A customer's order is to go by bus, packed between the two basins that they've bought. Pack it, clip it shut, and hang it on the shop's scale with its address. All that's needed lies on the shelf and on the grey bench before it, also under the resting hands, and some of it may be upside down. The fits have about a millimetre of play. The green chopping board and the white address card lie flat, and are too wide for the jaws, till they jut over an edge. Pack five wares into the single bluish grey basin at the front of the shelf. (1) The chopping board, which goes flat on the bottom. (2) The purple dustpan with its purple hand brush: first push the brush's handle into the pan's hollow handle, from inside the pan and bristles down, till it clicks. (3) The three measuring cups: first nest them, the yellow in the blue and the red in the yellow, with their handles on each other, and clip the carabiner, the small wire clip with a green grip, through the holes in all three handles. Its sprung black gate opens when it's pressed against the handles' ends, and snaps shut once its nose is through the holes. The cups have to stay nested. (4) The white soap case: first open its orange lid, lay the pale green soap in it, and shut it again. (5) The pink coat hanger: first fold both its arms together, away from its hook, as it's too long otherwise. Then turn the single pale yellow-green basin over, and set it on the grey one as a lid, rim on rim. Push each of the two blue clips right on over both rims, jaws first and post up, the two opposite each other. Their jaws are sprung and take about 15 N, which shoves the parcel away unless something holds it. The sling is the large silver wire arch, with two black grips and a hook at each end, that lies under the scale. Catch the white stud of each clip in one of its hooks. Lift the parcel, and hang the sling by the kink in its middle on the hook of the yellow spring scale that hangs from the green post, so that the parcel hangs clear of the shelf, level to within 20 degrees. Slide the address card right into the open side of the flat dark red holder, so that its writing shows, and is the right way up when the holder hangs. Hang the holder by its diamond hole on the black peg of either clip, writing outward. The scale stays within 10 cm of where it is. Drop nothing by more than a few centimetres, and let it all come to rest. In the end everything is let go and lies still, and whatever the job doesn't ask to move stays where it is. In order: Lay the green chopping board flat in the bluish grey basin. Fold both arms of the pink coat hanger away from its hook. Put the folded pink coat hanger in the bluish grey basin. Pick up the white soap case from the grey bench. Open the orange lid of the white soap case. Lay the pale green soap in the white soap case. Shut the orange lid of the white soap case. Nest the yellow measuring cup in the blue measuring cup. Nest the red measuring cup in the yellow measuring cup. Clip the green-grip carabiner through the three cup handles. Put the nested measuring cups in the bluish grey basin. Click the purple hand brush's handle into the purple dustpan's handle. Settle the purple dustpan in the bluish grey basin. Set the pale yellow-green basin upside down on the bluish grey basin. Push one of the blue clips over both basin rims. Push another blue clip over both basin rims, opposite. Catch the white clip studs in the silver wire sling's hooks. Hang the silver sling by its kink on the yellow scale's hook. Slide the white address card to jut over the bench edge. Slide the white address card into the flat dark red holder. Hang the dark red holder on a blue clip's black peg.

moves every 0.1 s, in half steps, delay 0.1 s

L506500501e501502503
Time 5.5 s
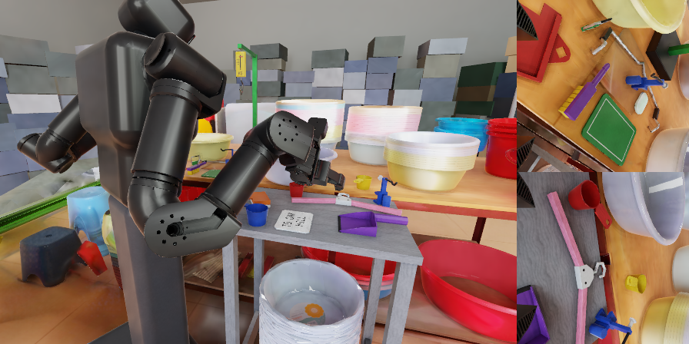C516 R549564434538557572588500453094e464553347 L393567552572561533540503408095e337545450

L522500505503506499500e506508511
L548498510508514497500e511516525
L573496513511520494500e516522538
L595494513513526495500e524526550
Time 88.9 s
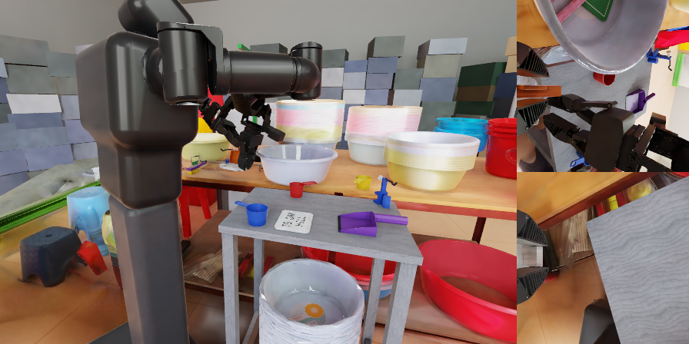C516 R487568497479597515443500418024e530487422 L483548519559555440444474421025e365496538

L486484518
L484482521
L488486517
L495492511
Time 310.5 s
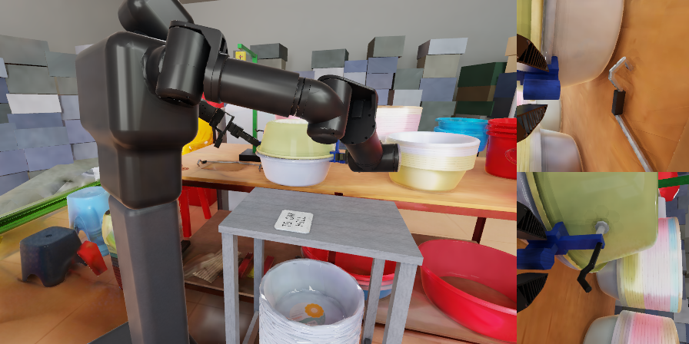C516 R585556503491523597600500509036e537508387 L502556572585553506493500600036e374497539

R505500478 L482492501
R506498476 L479490502
R504498480 L483490499
R504498482 L485490500
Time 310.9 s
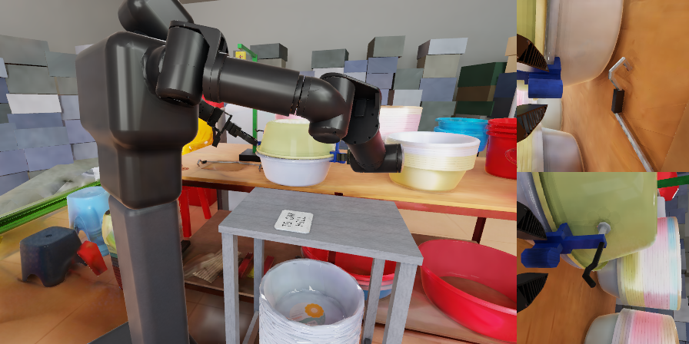C516 R586555499491523597600500509036e537507384 L499555572585553506493500600036e371496539

R501500483 L487490501
R501500487 L488492501
R501502487 L489494500
R501502487 L488494501
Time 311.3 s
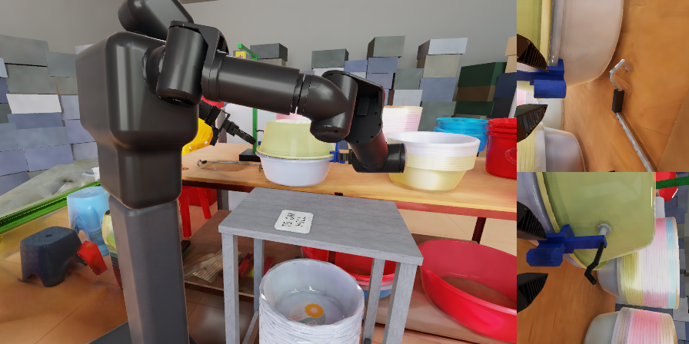C516 R586554496491523597600500509036e537506381 L496553571585553506493500600036e369495539

R502502486 L490494502
R503500488 L491494500
R502500490 L491494500
R500502491 L493494501
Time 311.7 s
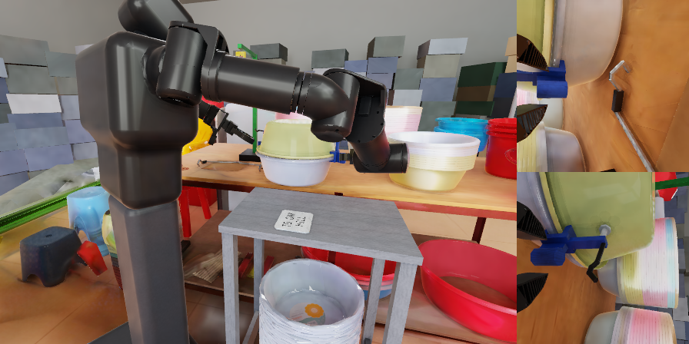C516 R586554494491523597600500509036e537505380 L495553571585553506493500600036e367495539

R500502489 L493494501
R502502490 L493494501
R502502490 L492494503
R502502490 L493494501
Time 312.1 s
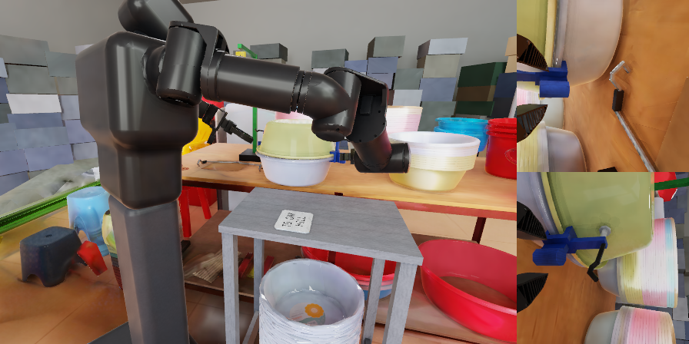C516 R586554493491523597600500509036e537505378 L493552571585553506493500600036e366494538

R502502490 L493496501
R502502490 L493496501
R500502489 L491494500
R500502489 L491494500
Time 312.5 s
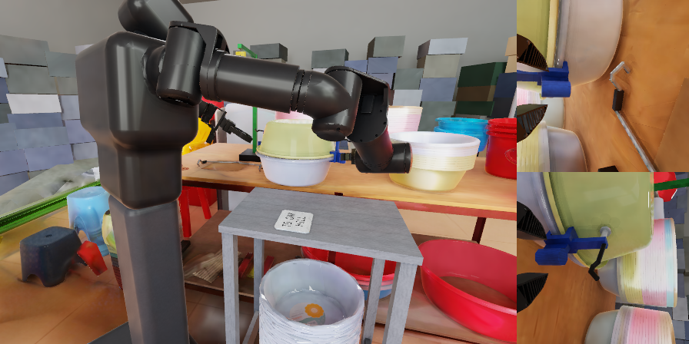C516 R587553491491523597600500509036e537505377 L492551571585553506493500600036e365494538

R501502492 L495496502
R502502496 L497498503
R501504498
R501504498
R499504497
R501504498
R502504496
R502504496
R502504496
R502504496
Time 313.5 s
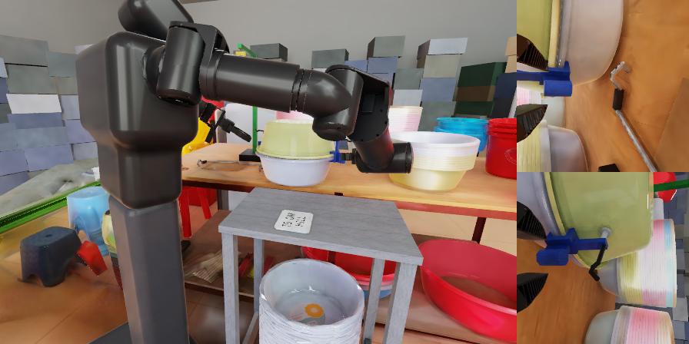C516 R586553490491523597600500509036e537504376 L491550571585553506493500600036e364494538

R502504496
R502504496
R501504498
R501504498
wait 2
L497502507500496500500e498500499
L486510531495484502500e498500499
L469524561490468507500e498498499
L447538586485456513500e498498499
L425548596481448518500e498498499
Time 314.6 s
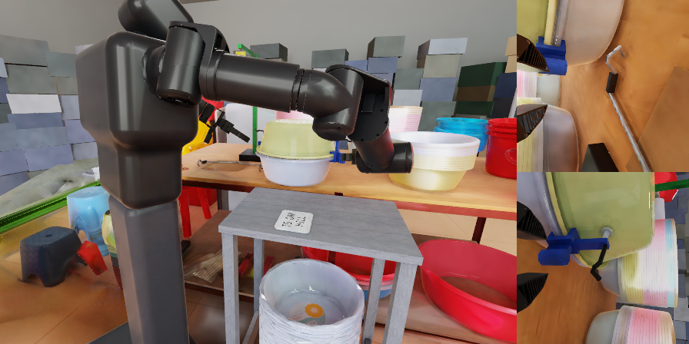C516 R587553490491523597600500509036e537504376 L485555582579558520471506596036e363494538

L404552600480440522500e496496498
L384556589478436525500e496496498
L370560572474438528500e496496498
L365558550472442529500e496496498
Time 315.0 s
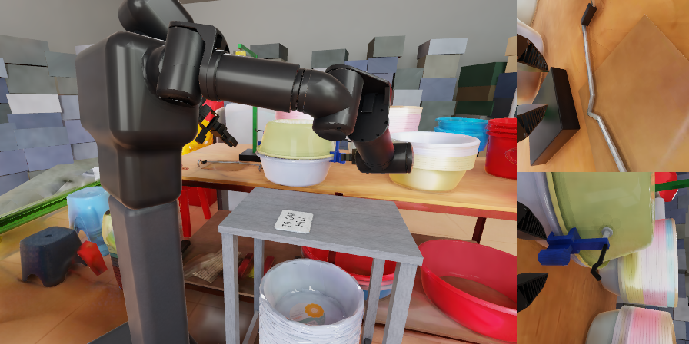C516 R587553490491523597600500509036e537504376 L462566600552576539430512571036e363493538

L364548530472448529500e496496498
L373536510472454529500e496496498
L386524496475460526500e496496498
L405514487477470523500e496496498
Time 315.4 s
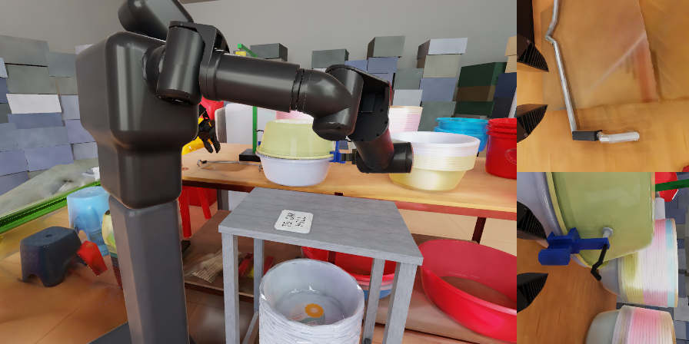C516 R587553490491523597600500509036e537504376 L436574602521591535409506540036e362492537

L424508484479478519500e498496499
L447502487485484513500e500498500
L473502492492492508500e498500499
L490502498e498500499
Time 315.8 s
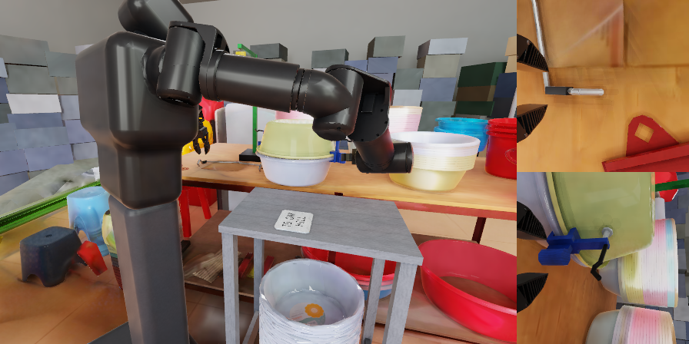C516 R587553490491523597600500509036e537504376 L424575599508596525404500529036e362492537

L496502500
hold
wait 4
L501514503500500500492
L502526505500500500492
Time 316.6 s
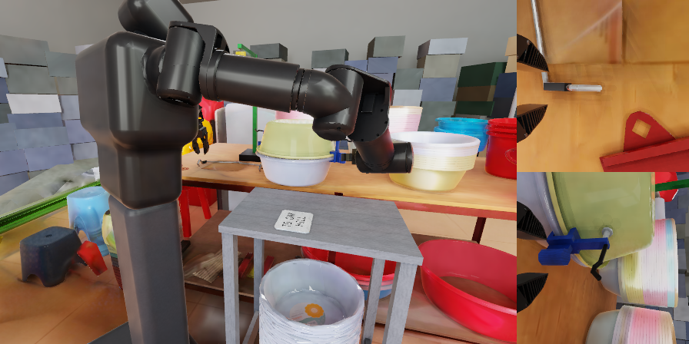C516 R587553490491523597600500509036e537504376 L423576599508596525404500528035e362492537

L502532505500500500494
L502530505
L500522504
L502522505
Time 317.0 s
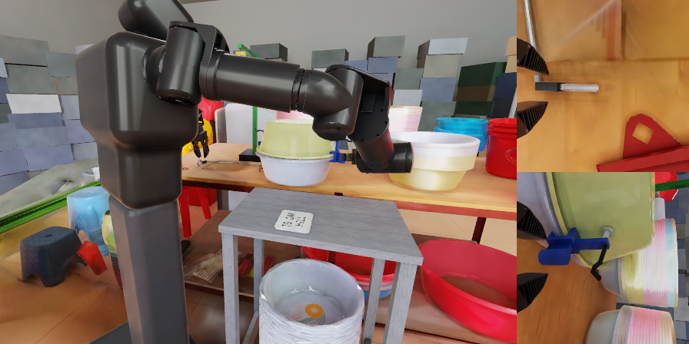C516 R587553490491523597600500509036e537504376 L424581600508596525404501529030e364493538

L503526508
L502520505
L500518504
L502520505
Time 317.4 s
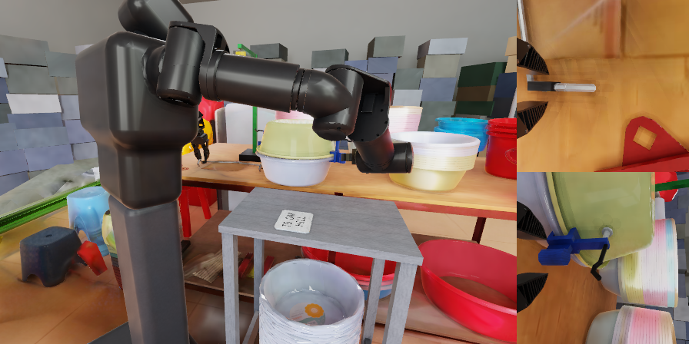C516 R587553490491523597600500509036e537504376 L424585602508596525404501529030e366494538

L501520503
L501510503500498500470
L501504503500498500470
L502502501500500500480
